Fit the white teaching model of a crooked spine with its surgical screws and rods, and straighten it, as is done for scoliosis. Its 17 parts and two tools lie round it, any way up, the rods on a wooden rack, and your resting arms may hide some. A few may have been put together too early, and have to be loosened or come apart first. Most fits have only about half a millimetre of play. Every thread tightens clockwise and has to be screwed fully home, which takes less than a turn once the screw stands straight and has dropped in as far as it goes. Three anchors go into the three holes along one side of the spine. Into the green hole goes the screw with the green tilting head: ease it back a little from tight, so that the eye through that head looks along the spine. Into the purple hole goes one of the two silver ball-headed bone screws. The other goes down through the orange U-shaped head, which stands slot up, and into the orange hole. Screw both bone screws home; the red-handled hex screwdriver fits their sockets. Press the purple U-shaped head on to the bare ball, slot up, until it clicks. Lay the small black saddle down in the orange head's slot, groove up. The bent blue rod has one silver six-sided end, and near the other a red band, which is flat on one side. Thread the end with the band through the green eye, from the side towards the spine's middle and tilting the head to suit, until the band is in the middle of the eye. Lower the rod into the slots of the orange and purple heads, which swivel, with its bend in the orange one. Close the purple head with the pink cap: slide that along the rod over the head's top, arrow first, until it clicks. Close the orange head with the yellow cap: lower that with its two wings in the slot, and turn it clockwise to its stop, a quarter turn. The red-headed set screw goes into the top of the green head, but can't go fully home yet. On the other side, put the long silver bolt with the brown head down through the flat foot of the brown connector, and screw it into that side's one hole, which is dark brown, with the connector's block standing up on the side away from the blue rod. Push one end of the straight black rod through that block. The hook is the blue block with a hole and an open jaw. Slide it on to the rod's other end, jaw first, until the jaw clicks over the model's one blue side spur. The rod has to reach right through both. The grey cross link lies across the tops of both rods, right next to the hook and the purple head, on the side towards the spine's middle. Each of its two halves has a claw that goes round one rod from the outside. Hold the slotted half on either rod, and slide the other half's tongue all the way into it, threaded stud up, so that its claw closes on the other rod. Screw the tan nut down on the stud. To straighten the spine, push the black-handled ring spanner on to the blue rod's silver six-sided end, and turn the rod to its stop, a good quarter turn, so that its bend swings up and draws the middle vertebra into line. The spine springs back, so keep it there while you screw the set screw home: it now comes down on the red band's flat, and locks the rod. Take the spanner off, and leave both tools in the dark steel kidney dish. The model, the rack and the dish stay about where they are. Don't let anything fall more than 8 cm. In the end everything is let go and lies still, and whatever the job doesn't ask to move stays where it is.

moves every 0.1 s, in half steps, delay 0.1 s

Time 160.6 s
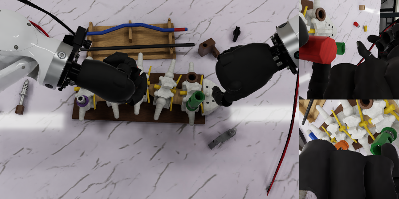C569 R545637314507599511600493501043e614560250 L491631315536576555585498448019e392577254

R614536558504570500500 L500452498
R618536558504572498500 L492442503495492495490
R616536556504572498500 L483438504491482491490
R616536558504572500500 L456458513482460484490
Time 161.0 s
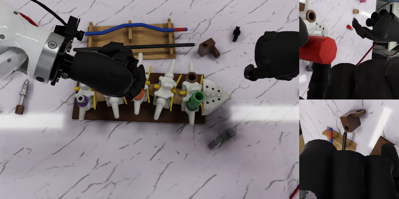C569 R565643325511599510590495457043e618562241 L490622316534577554588494453019e389574252

R616536558504570500500 L438478517470444478490
R616536558504570498500 L421514519463434475490
R614536558504572498500 L419530519463430471490
R608536557504570498500 L415546516461428471490
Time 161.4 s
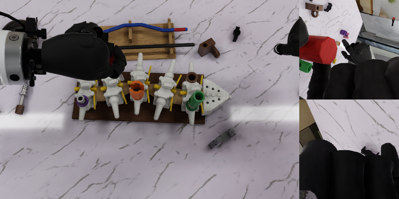C569 R588650338515599507556497417043e618565240 L477618321526582550596472497019e382571241

R606534555504566498500 L418548514459430469490
R593528547504556500500 L418548514462430467490
R580524540502550500500 L417548518461430469490
R557518529502536500500 L421548517462430467490
